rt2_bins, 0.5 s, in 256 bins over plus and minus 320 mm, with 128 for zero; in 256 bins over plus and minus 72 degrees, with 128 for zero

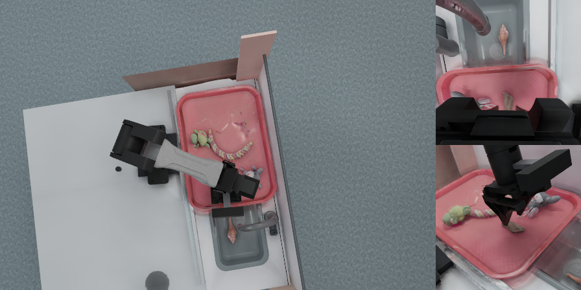R 219 -98 44, -1 -23 -97, -100 0 1, 40. Camera 203 -109 1168, 0 11 -99, 100 -8 0

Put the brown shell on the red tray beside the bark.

0 114 77 130 135 128 127 118
